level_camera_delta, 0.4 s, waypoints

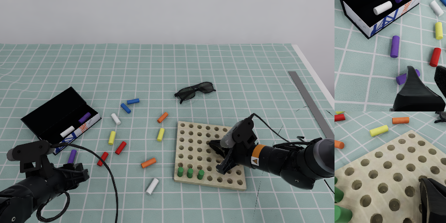R 140 529 309, -61 55 57, 69 1 73, 0. L -220 500 221, 11 73 68, 97 -24 10, 30. Camera 554, 1 78 63, 100 -2 0

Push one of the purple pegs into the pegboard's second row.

R502504498496500497500 L478504504507506515501
